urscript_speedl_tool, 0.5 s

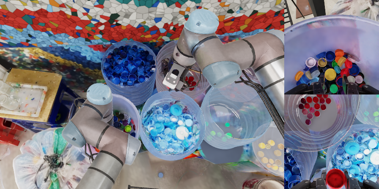R 104 655 312, -16 98 -10, 53 0 -85, 34. L -160 825 154, -9 97 -22, -90 2 44, 38. Camera 1005, 0 92 38, 100 0 0

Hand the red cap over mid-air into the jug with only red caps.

speedl(in_tool([0.049, -0.008, 0.001, 0.01, 0.35, 0.00]), a=5) # right
rq_move(255) # right
speedl(in_tool([-0.001, 0.008, 0.050, -0.01, 0.01, 0.01]), a=5) # left
rq_move(145) # left
